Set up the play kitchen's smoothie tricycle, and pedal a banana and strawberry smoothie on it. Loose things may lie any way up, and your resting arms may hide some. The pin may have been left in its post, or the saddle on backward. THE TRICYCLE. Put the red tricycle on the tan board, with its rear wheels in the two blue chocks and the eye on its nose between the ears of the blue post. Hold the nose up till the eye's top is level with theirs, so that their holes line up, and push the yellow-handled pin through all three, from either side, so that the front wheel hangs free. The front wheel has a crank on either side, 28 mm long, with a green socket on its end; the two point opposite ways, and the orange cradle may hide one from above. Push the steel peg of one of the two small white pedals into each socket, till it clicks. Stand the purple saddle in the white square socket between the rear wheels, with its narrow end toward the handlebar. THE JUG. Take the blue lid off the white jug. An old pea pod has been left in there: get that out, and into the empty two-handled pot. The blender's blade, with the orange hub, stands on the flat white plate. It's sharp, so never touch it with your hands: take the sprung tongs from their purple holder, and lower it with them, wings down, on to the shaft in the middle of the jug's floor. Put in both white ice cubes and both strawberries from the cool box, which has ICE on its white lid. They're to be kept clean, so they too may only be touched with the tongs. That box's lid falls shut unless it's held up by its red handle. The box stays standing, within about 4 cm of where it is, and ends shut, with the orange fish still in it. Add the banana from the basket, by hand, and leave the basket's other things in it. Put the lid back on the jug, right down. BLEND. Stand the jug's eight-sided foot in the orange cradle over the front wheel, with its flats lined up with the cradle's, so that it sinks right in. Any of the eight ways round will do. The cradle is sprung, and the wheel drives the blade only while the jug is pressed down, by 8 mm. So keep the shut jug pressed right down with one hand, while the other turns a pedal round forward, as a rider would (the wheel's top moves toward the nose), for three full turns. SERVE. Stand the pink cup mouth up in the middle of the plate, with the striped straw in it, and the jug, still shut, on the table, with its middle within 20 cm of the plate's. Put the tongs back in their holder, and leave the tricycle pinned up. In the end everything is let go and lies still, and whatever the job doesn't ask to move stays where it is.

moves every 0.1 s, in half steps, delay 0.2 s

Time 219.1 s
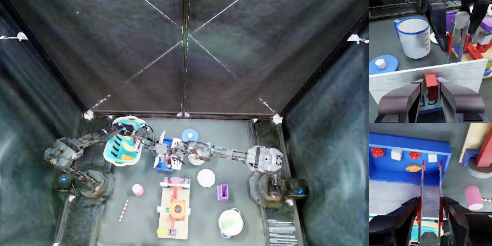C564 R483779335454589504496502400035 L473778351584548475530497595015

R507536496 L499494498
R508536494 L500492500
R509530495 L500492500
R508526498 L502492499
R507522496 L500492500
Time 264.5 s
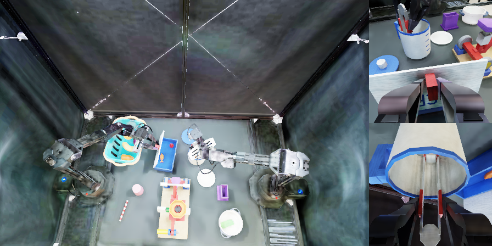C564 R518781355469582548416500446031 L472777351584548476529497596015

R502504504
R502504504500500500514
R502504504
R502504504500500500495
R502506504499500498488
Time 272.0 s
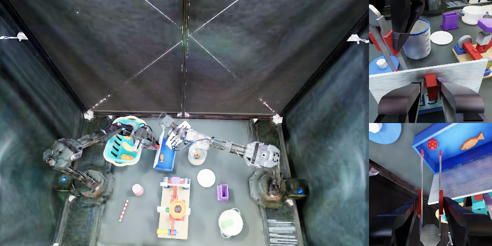C564 R486771365460585535437502422035 L472777351584548476529497596015

R495516496502498508500
R495506496501500506500
R495508496
R495516496
R495514494
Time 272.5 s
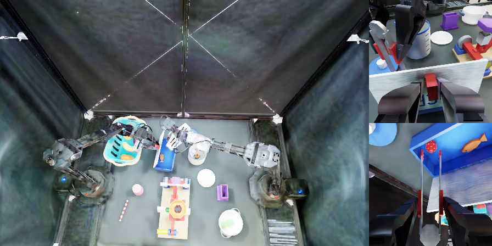C564 R486776365457583535437501422035 L472777351584548476529497596015

R495512494
R495508494
R495504494
R494504492
R493502490
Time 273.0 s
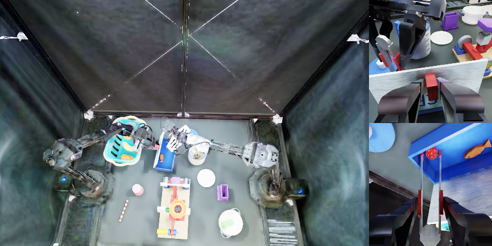C564 R486781366457583536437501422035 L472777351584548476529497596015

R493496490
R495492491
R495488496
R499488498
R498486501
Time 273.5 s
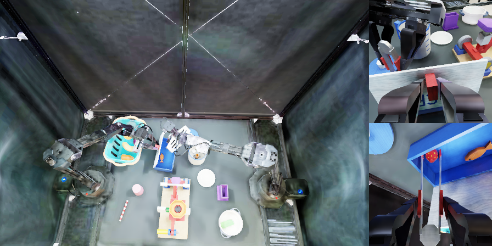C564 R486783366457583536437501422035 L472777351584548476529497596015

R499486498
R497486499
R496486497
R497486499
R499486498
R499486498
R496488497
R496486497
R496486497
R498486496
R497486499
R496486497
R497488499501500502490
R497490499
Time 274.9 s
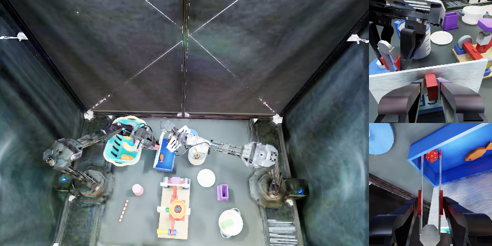C564 R486783366457583536437501422035 L472777351584548476529497596015

R499492498501500502468
R497490499501498502469
R497490499501500502469
R497490499
R496488497
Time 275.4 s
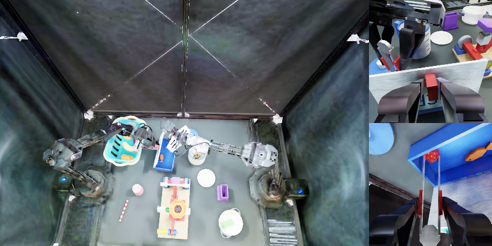C564 R486783366457583536437501422032 L472777351584548476529497596015

R497490499
R497490499
R498488501
R497490499
R497490499
R498490501
R497490499
R497490499
R500466500
R501440502500500500490
R498412501
R496390500
R514376493502490508490
R535370484501480506490
R556380478501470506490
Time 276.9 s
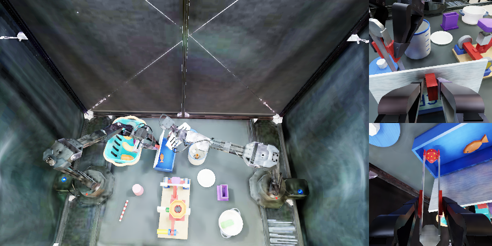C564 R487773365460585535438503422032 L472777351584548476529497596015

R571394472501464506490
R577426467500462504490
R577446467497462504490
R554474474496474502490
R554478474496474502490
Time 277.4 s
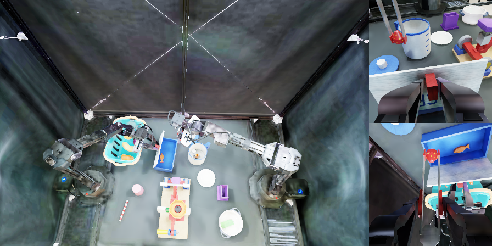C564 R499752360451584524461504408032 L472777351584548476529497596015

R563482470498468501490
R549486472496476502490
R552492478496478502490
R554502474496474500490
R550502474496476502490
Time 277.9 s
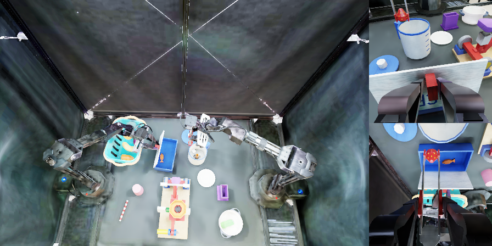C564 R512748355447584512482503402032 L472777351584548476529497596015

R540512481496482502490
R529520483496484502490
R523526484496488500490
R519524488496492500490
R515518490497494499490
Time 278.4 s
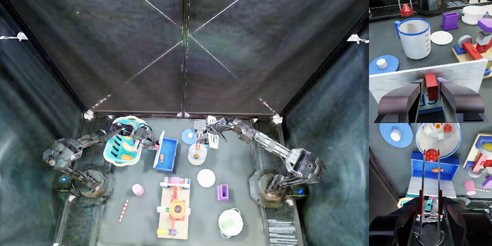C564 R521749351446584503499503400032 L472777351584548476529497596015

R512516492498494501490
R512516492498494501490
R512516494496494502490
R512516494496494502490
R509512495
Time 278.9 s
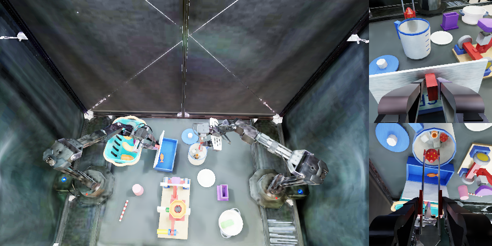C564 R524752349446584500505503400032 L472777351584548476529497596015

R504508498
R499504498
R499506498
R499506498
R499506498
R499506498
R499506498
hold
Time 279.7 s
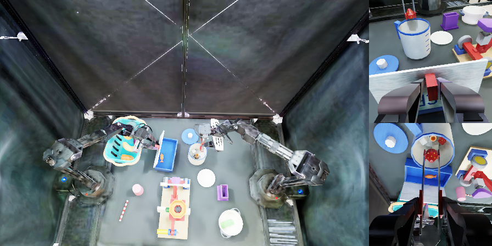C564 R525753349446584498507502400032 L472777351584548476529497596015

hold
hold
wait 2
R498510496
R495520496499498498490
R499542498
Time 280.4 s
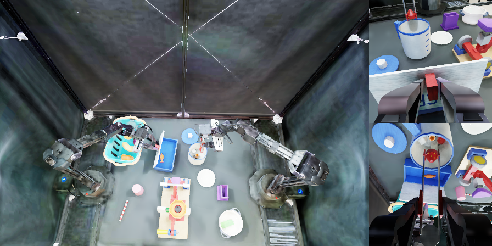C564 R525754349445584497507502400032 L472777351584548476529497596015

R508560503499500498490
R513572502
R512574505
R512574501
R511566499
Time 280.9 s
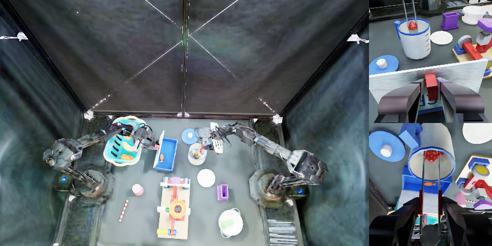C564 R527765349446584497508502400032 L472777351584548476529497596015

R509552500
R507542501
R504536500
R504532500
R504526500
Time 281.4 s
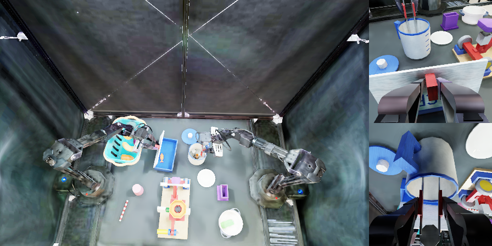C564 R529777349446584497508502400032 L472777351584548476529497596015

R504522498
R504520498
R502514499
R501510497
R504510498
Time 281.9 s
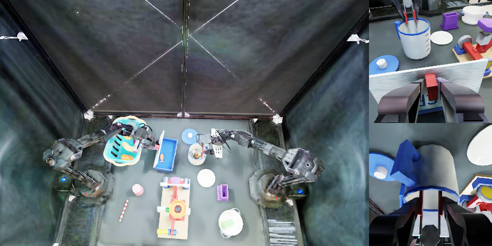C564 R529781349446584497507502400032 L472777351584548476529497596015

R503506496
R501502497
R503502496500500500505
R501504497
R501506497499500498507
R501504497
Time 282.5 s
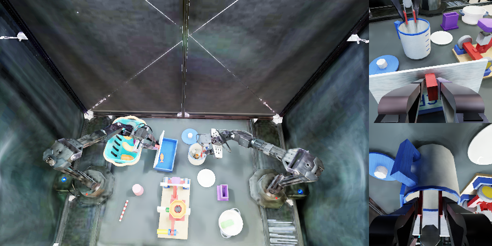C564 R529781349445584498507502400032 L472777351584548476529497596015

R501506497
R501506497
R504506498499498498509
R501506497
R501508497499500498514
R503508496
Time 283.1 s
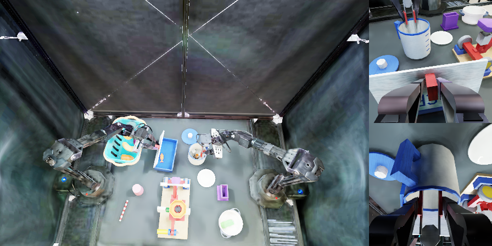C564 R529781349445583498507502400032 L472777351584548476529497596015

R503508496499498498494
R503504496499498498487
R500504496499498498492
R501504497
R501504497
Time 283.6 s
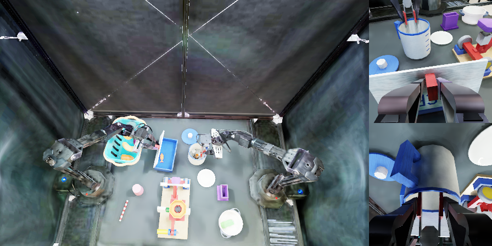C564 R529782349445584498507502400035 L472777351584548476529497596015

R501504497
R501504497
R501504497
R501504497
R501504497
R501504497
R501504497
hold
R496474500 L508498498503498510500
R493444499 L514498497506496520500
R487424500 L521498496508496525500
R480408501505500504500 L523500497509498527500
R479402499505498504500 L522506495510498528500
